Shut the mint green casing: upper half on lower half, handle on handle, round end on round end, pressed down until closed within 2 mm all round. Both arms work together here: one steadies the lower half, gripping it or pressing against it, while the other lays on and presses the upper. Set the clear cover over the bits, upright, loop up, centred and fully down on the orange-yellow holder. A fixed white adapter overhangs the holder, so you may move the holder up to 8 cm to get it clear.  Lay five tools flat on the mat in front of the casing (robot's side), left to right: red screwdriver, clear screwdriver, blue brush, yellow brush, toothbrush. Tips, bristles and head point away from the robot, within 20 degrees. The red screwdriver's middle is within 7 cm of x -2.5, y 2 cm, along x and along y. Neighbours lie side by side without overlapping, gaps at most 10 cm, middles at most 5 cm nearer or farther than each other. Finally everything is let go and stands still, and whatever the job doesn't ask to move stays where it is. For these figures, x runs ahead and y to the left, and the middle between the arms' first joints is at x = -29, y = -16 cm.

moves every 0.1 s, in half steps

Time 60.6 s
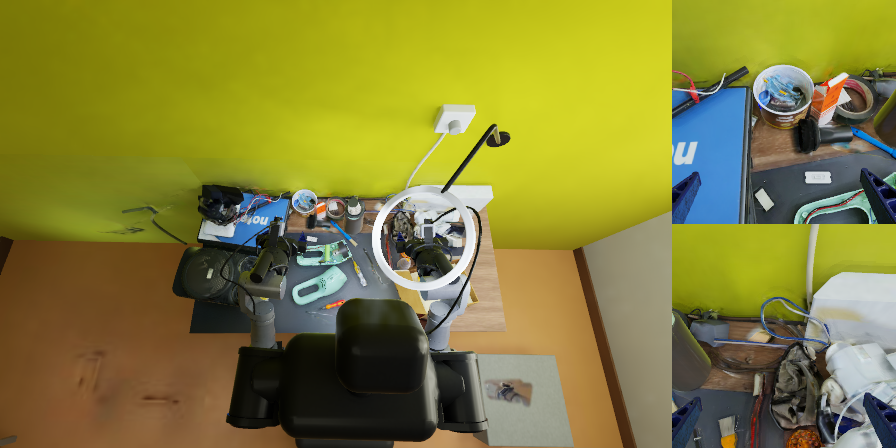C569 R567764351492557582600500510104e572761247 L457766353515557581598498482103e443763247

R489506496484500499460 L503504495484496501491
R478512492469498496460 L506508491468492504491
R468510494464496495460e535470593 L513502493466490505494e474476597
R465514491464498495479e558458588 L515504491466490505500e469468592
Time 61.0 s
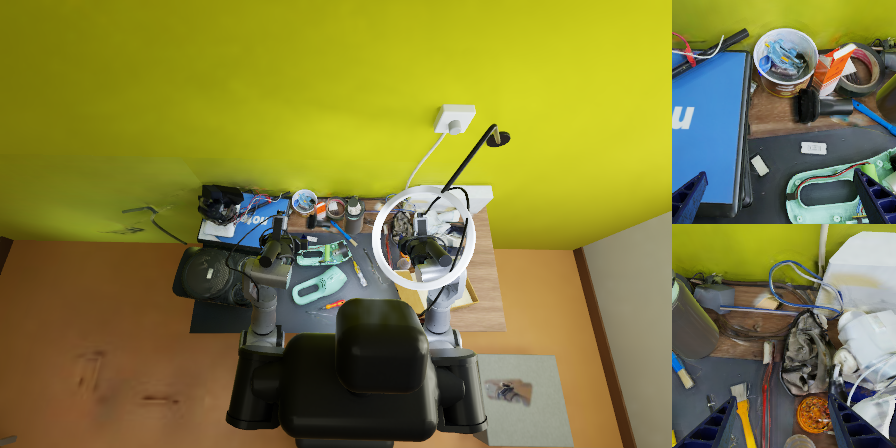C569 R562767348492573567600501510056e576757260 L458768350509573568599497490094e439758261

R459518488470494494491 L514508489464492505500
R450522485478488494500 L520510486464492503500
R452528483482488493500 L505514485469486508500
R447528482485488495500e527470533 L506512487474482505500e440408569
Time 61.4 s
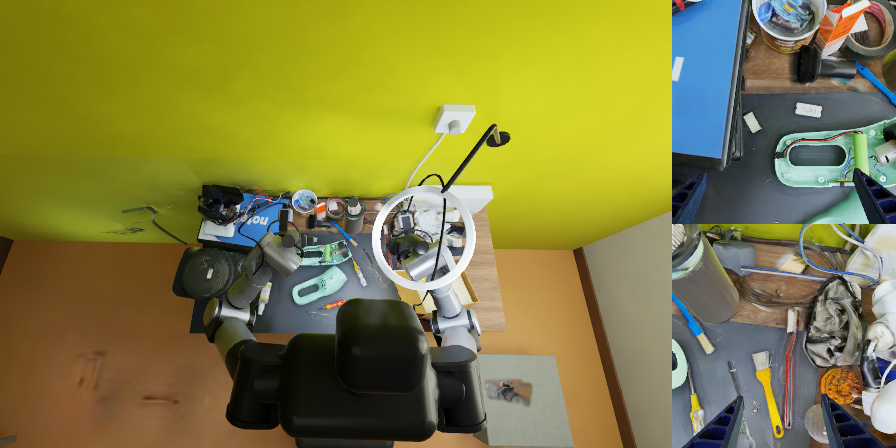C569 R552771345491583555599501516051e587749270 L461771347503587549600496501094e420742278

R449526482487488494500e514476530 L512510487483474497500e472438546
R449526482489490494500 L507508493493466495500
R447526482489490496500 L512510487495466493500
R446526482489490498500 L510510488492464491500e493466524
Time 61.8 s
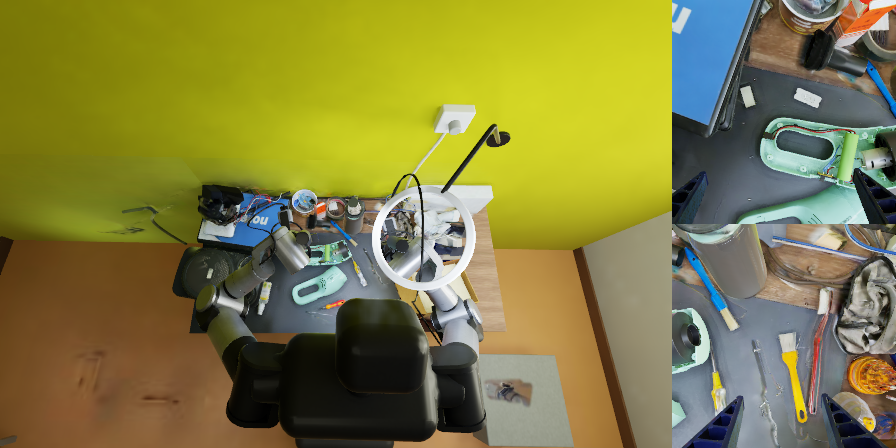C569 R541777342490588547597499523051e587746276 L464773344497591542596492526094e417734285

R446526482487490496500e491482528 L510508488493464493500e495464525
R445528480487490496500e492478532 L510508490495466493500
R450526483489490496500 L513510485495466493500
R449526482489490496500 L515512485492464491500e504474522
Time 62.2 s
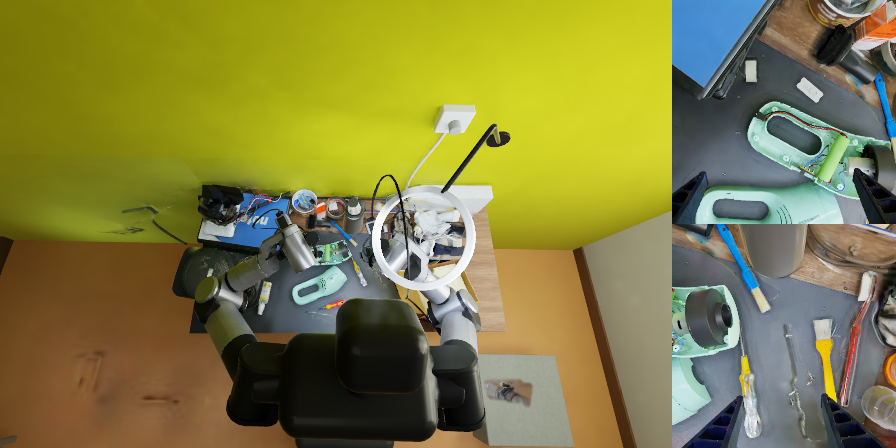C569 R530782338489592538596500530051e583743281 L466775341492593536585488551094e418729289

R445526480489490496500 L513510485495464493500
R447526482487490496500e482476532 L512510487495464493500
R469516490493494497500e506468531 L517512482492466491500
R496504501 L515512485495464493500e507482517
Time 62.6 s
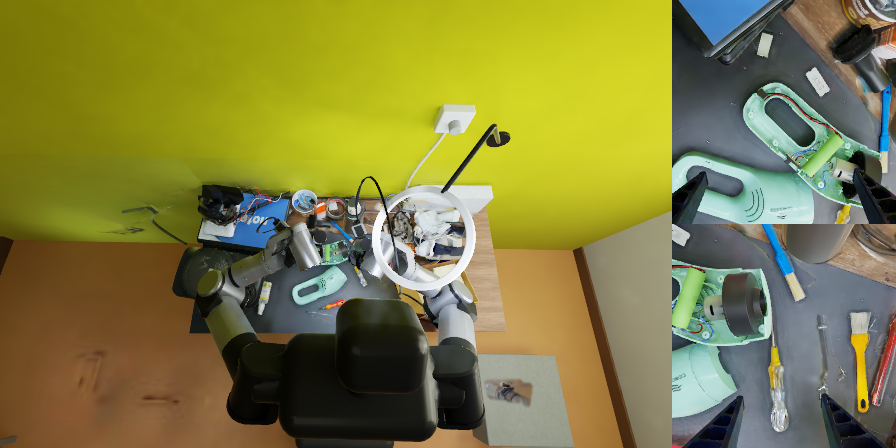C569 R522786335488594532594500535051e580740286 L470777338489595529567486573094e420726292

R502500500 L515512485495464493500e509484515
L513510485495466493500
Re524470518 L517512484494464491500
Re529462523 L517512482492464491500
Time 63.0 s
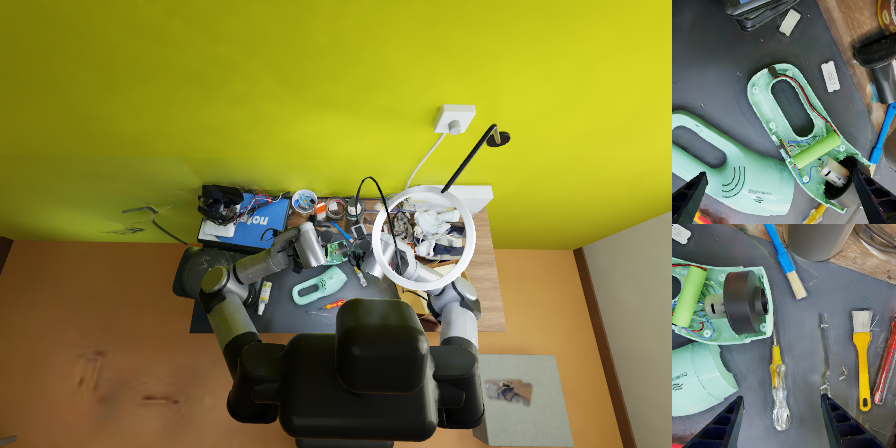C569 R522786335488594532594500534051e582737288 L473779334488597522544486589094e422726294

R505500503 L515512483492464491500e506492509
L515512485494464491500
Re520468516 L515512485494464491500
Re525460522 L517514482492464491500
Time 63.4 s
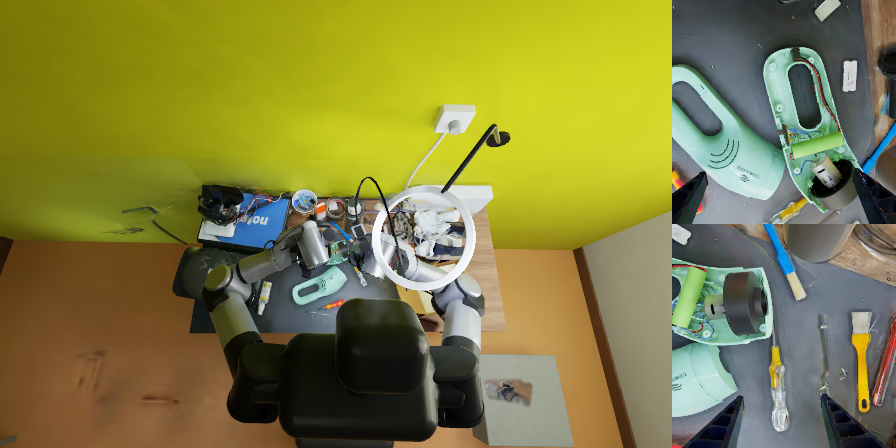C569 R522786335488594532594500535051e584734289 L476782331489598514518488598094e424726295

R504500501 L517514482492464491500e501490506
L515512483492464491500e495484507
L511510486495464493500
Re518464517 L515512485494464491500
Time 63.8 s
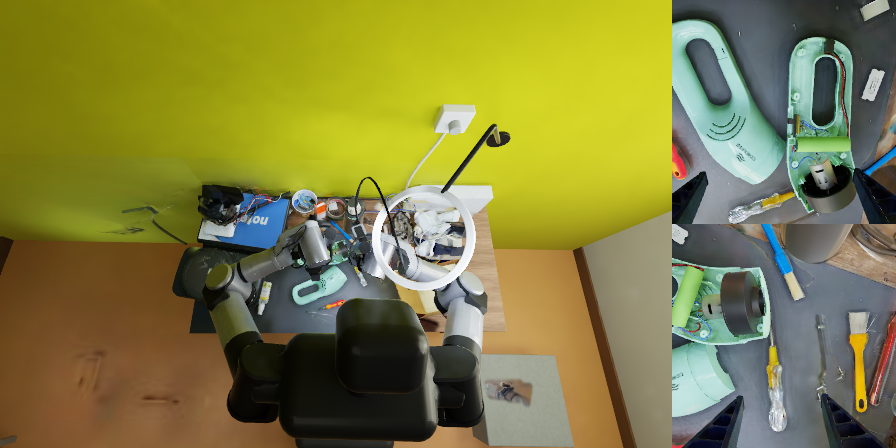C569 R522786335488594532594500535051e585732291 L479784328493600507490492599094e424725295

Re518462519 L517512482494468491500e496496501
R503498504 L514510487495472493500e491484506
L507506493497478496500
L503504495498488498500
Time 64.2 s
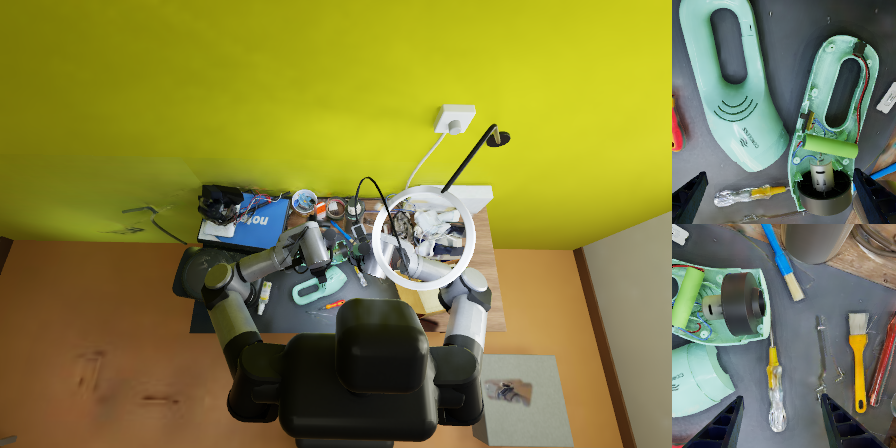C569 R522786335488594533594499535051e587728293 L482786325496600503472496596094e424724295

Re513472512 L505504493497490496500
Re513470512 L509506492497486496500e489474508
R505500503 L511506492497484495500e488468511
L503504495498484498500
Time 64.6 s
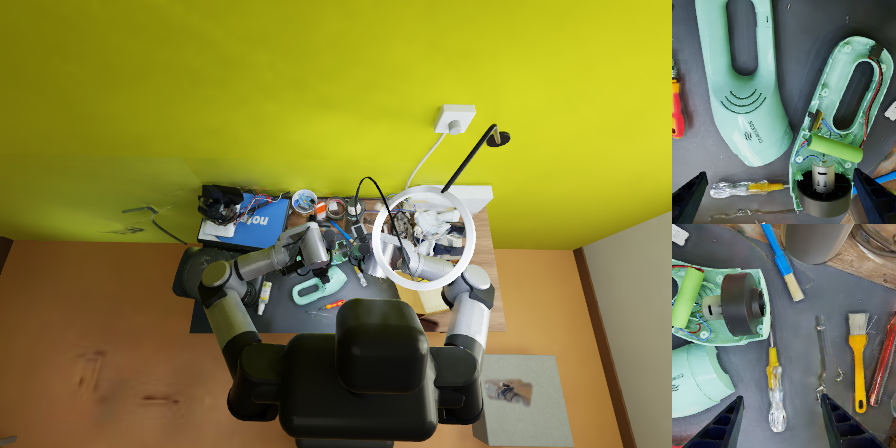C569 R522786335489594533594499535051e588725294 L483787324499600501462499592094e422721296

L505504493498488498500
L503502495
Re505484507 Le495488503
Re505486505 Le495486503
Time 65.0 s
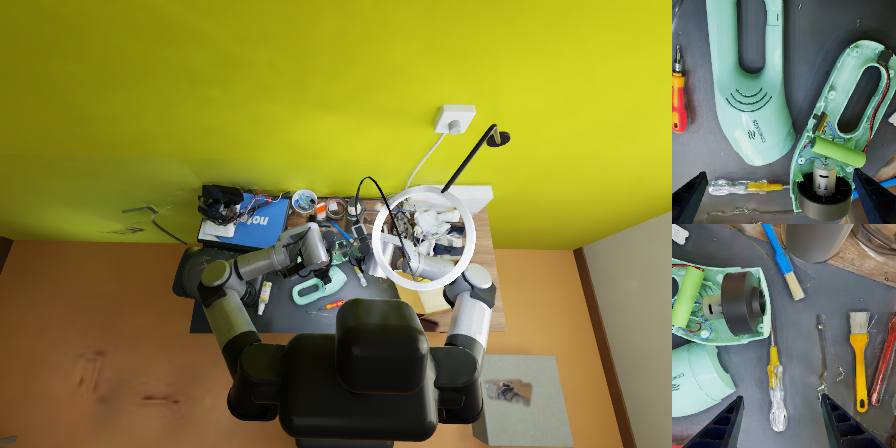C569 R522786335488594532594500535051e589724294 L484787323500600500459500591094e422721296

hold
hold
hold
hold
hold
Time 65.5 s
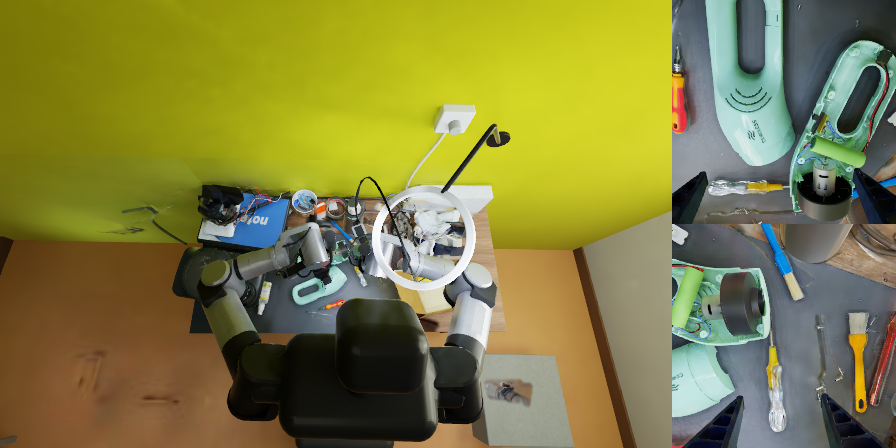C569 R522786335489594532594499535051e589723294 L484787323500600500459500591094e422720296

hold
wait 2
L504528489498500498500
L506556476495498497500
L503554473494498499500
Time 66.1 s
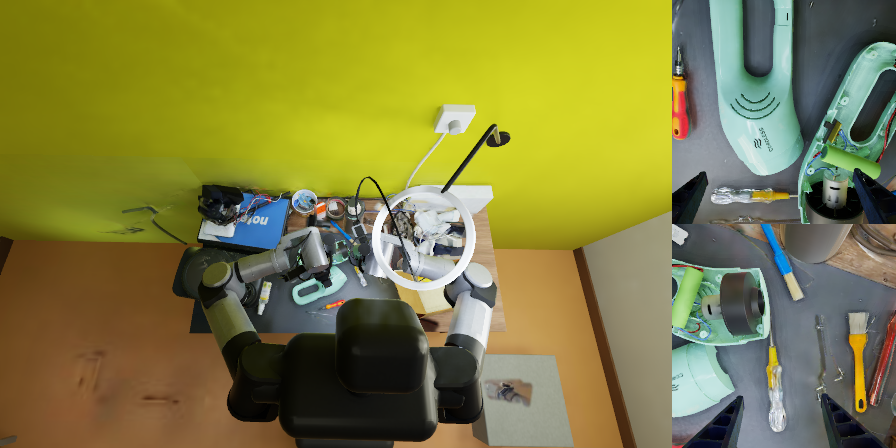C569 R522786335489594532594499535051e589723295 L485794320501600498458502591094e422723295

L503552475496498499500
L505560475495500497500
L501554473494500499500
L502554479496498499500
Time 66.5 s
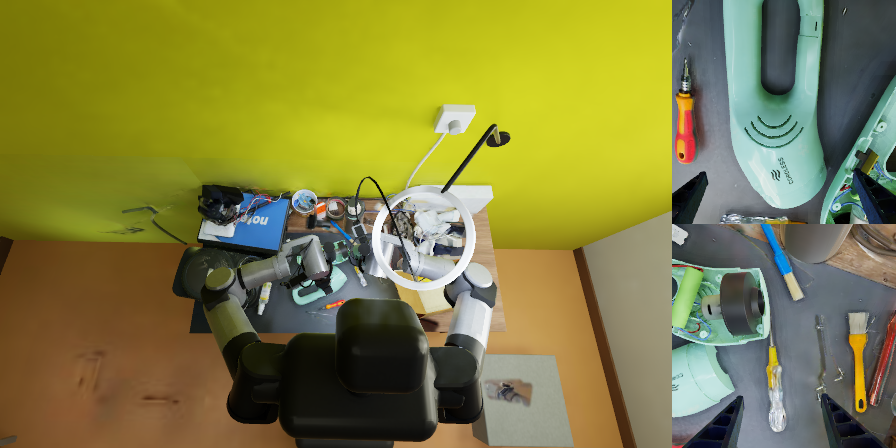C569 R522786335489594532594499535051e589723295 L486804316503600496458505591094e422728292

L504564479
L500556478496500499500
L500556488
L498566500
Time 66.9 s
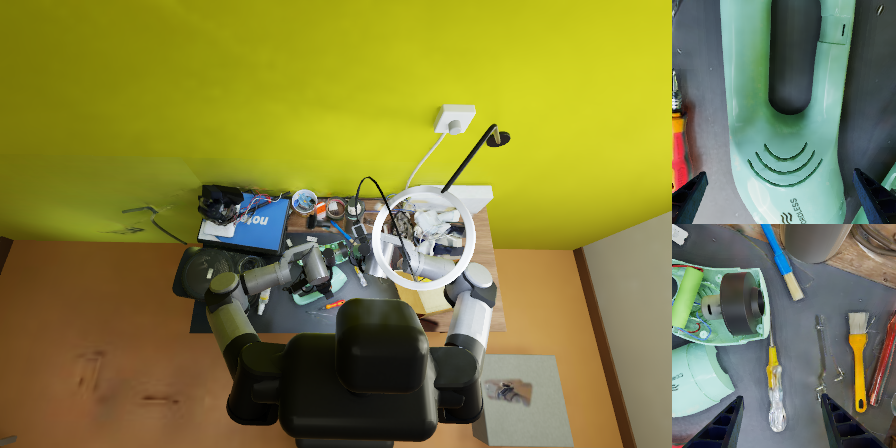C569 R522786335489594532594499535051e589723295 L486816313504600494458507590094e423733289

L497558495
L495538497
L498528500
L498518500500500502460
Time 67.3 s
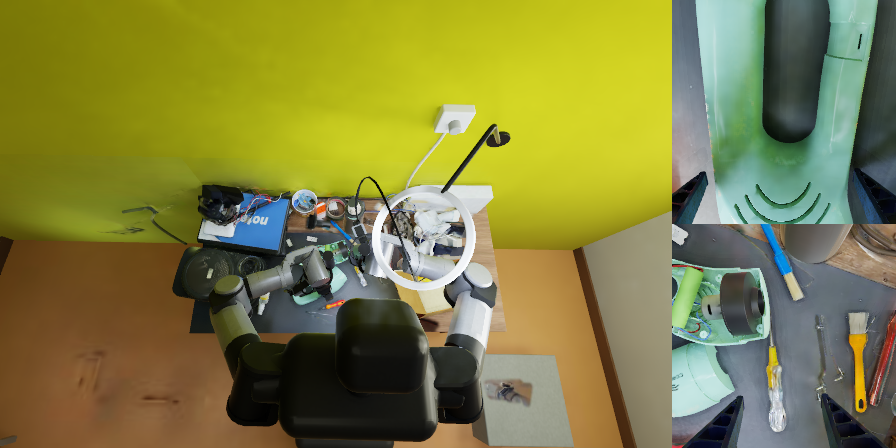C569 R522786335489594532594499535051e589723295 L486823313504600494458507590089e424736288

L500506498500500500460
L500502498500500500460
L500502498498500500460
L500502498498500500460
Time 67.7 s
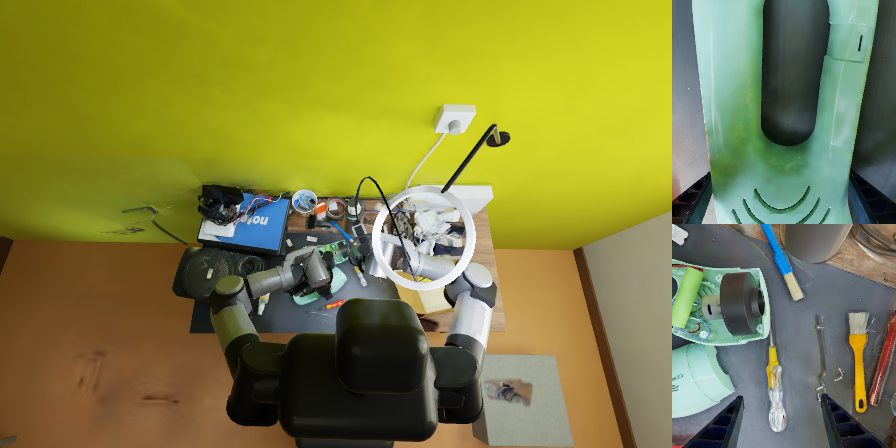C569 R522786335489594532594499535051e589723295 L486824313504600494458507590084e424736288

L502470491
L507440484
L514422489
L514424487e493490505
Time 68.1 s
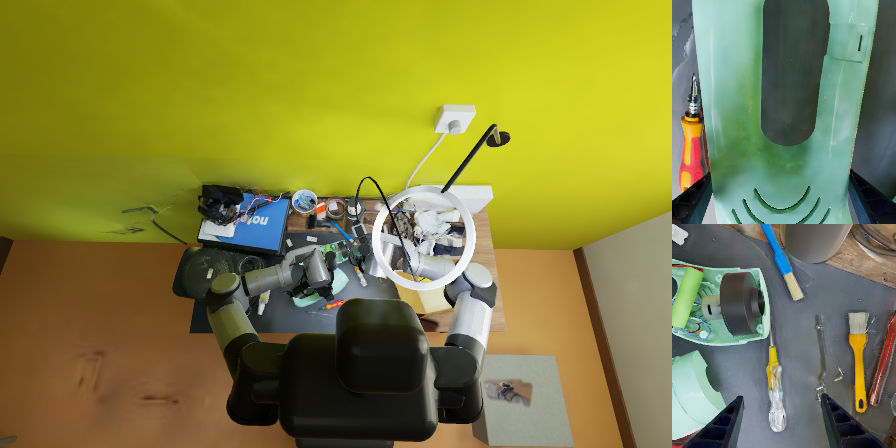C569 R522786335489594532594499535051e589723295 L487812310503600493457508590084e423734289

L507454495e498500498
L505486497
hold
hold
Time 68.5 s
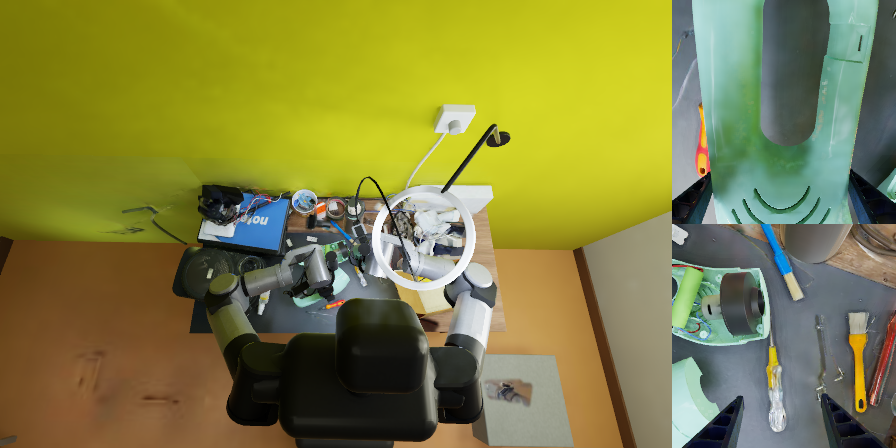C569 R522786335489594532594499535051e589724294 L488809309503600493458507590084e422733289

hold
hold
R491522498509498504460 L500486529502508491490
R485544497518494509460 L499474555503516485490
R489548488514492507463 L496476562504512487490
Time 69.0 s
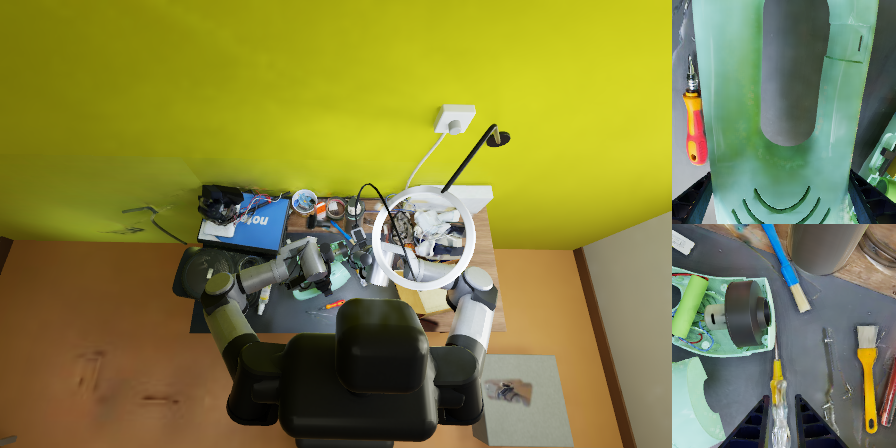C569 R520791335484590540593500537011e591727291 L488806316510599494466509593084e421731289

R487554488516492507482 L499478557503514485490
R482564491522492508500 L499476557503518483490
R487554484513494506500 L495480546502510487490
R485548485512494508500 L498488551499506494490
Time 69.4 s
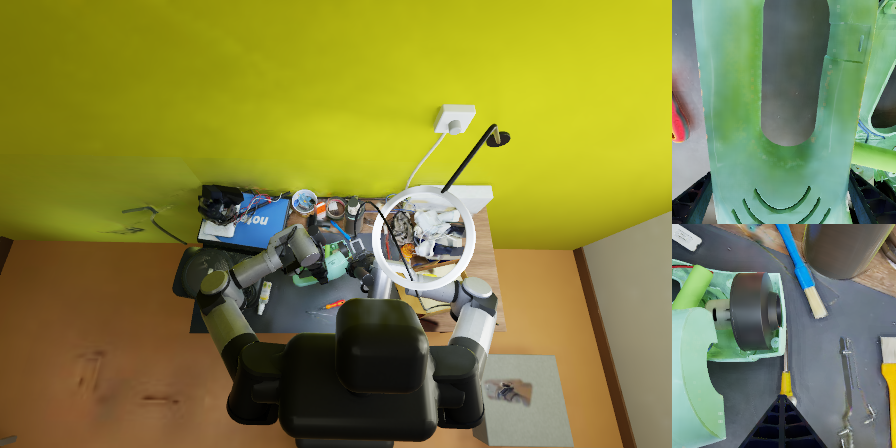C569 R518801335477583550591500541000e594734284 L488802325518598493477511597084e420728291

R480550494518494511500 L499492566500508498490
R489554486513494506500 L498490564500506500490
R487546496509496504500 L495496556498510500490e539496523
R484538509507498505500e489530476 L496500554496514499490e545498524
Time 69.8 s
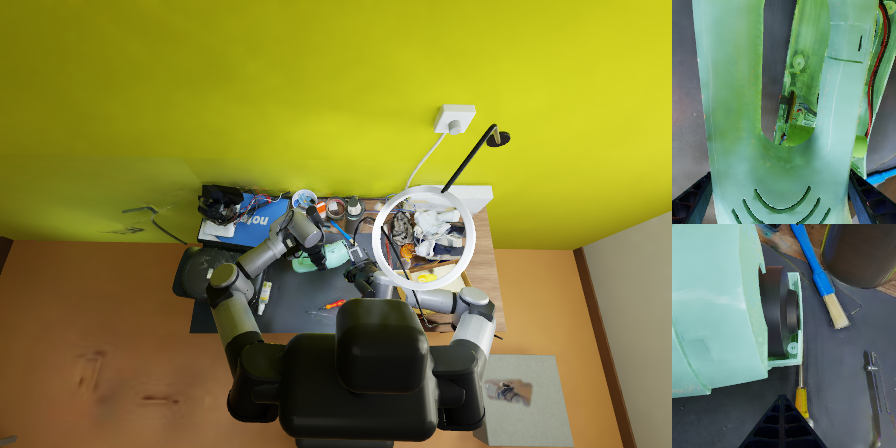C569 R514810335471577558590500545000e594740278 L488801337518598490486512598084e427726296

R488534511505498503500e487526478 L496502550498512498490
R492526510505498503500 L496500542498510498490
R495516507 L497500527498506498490
R496508503 L499508516
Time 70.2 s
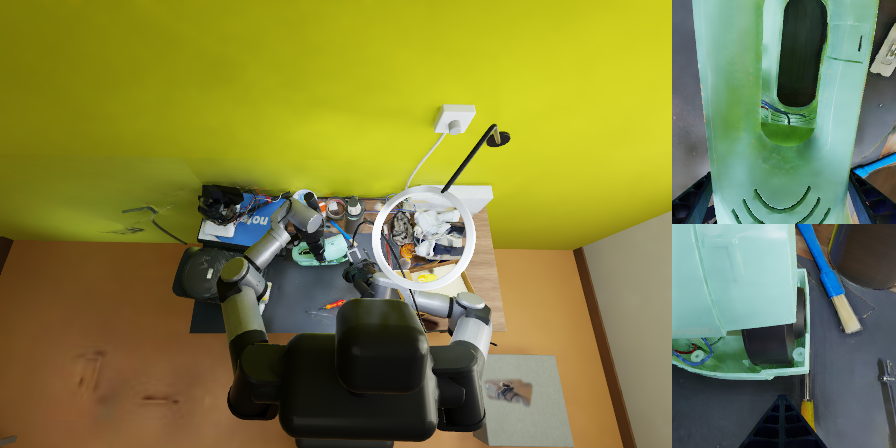C569 R513815337470575559589500545000e593743276 L487801344519597488492514599084e434725300

R495502505 L502516508500502500490
R495500505 L503516505
R495500503 L501512506
R495498503 L500510508500502500490
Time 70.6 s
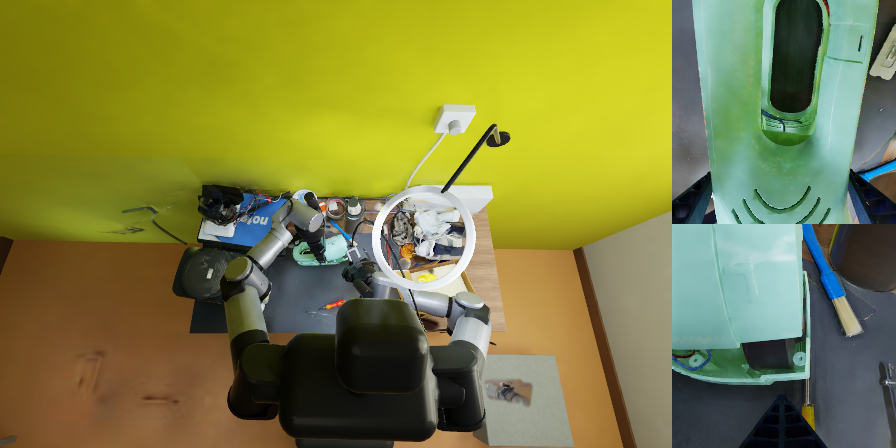C569 R513815337470575559589500545000e592743276 L488804345519597487494514599084e436726300

R496498503 L501510506
R495498507 L501506504
R494498511
R494498509
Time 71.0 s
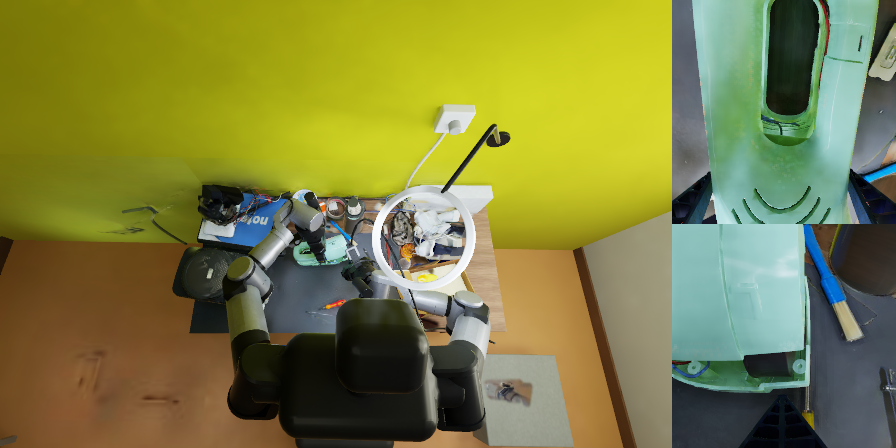C569 R512815339470575559589500546000e591743277 L488805345519597487494514599084e438726300

R495498505
R496498501
R496498501
hold
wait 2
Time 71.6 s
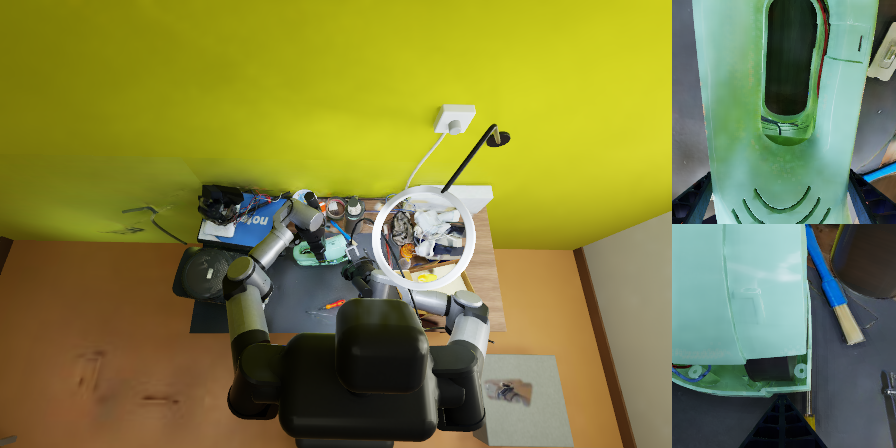C569 R512815339470575559589500546000e591743277 L488805345519597487494514599084e438726300

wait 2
L502504500
L504510499
L504512499
L500508498
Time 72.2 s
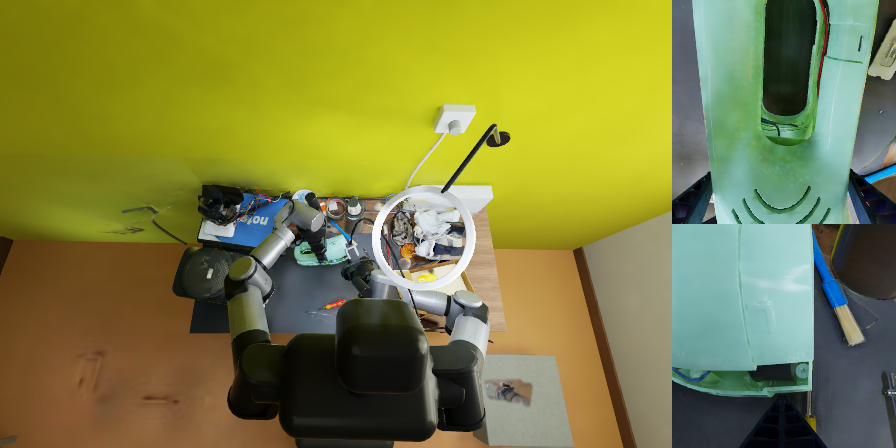C569 R512815339470575559589500546000e591743277 L489807345519597487494514599084e439726300

L500508498
L502512498
L501514496
L499510496
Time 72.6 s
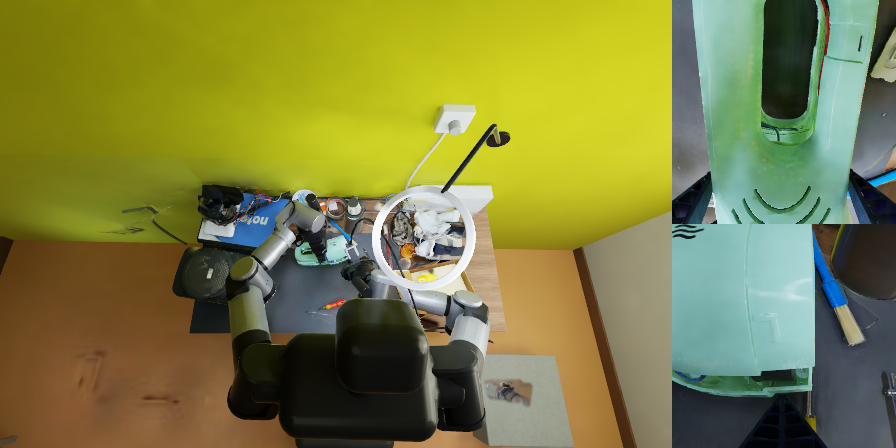C569 R512815339470575559589500546000e591743277 L489809345519597487494514599084e439727300

L499510496
L502512498
L501514496
L499510496
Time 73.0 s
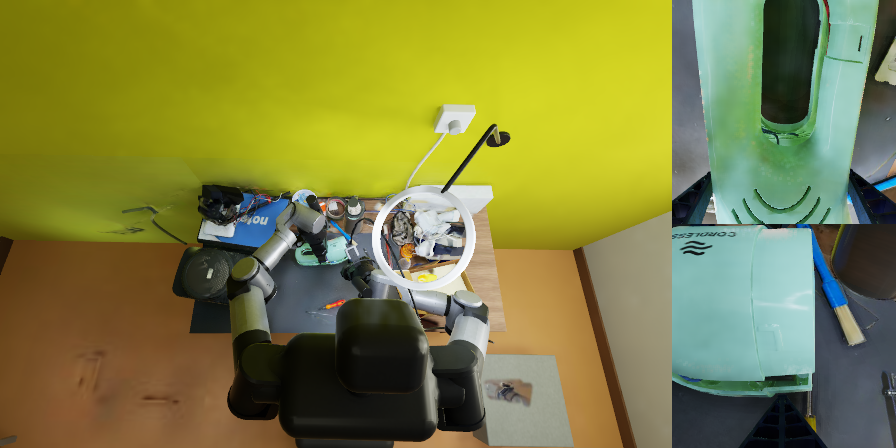C569 R512815339470575559589500546000e591743277 L489811345519597487494514599084e440728300

L499510496
L502512498
L502514498
L499508496
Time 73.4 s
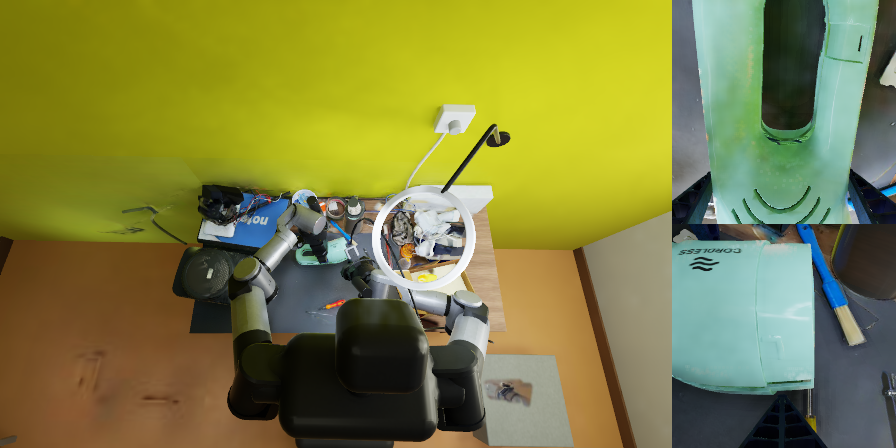C569 R512815339469575559589500546000e591743277 L490812344519597487495514599084e441728299

R500500502 L500506498
L500508498
R498500502 L500510498
L502510498
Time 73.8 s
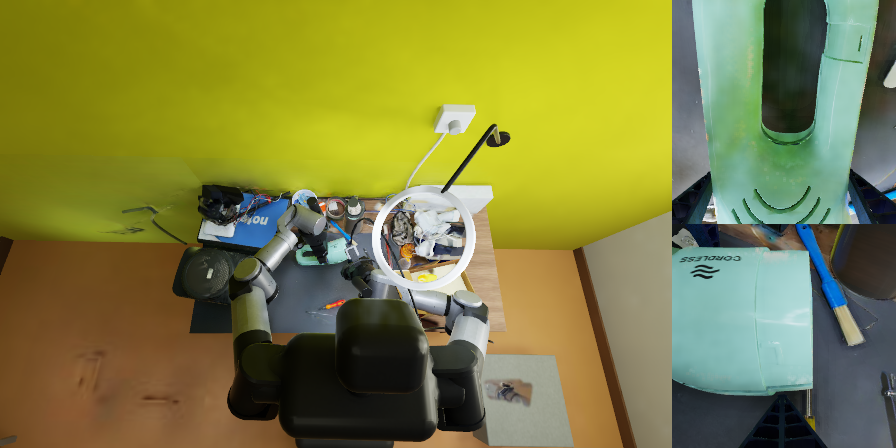C569 R512815339470575559589500546000e591743277 L490814344519597487494514599084e441729299

R498500502 L502512498
L500510498
L500506498
R500500500 L500500500
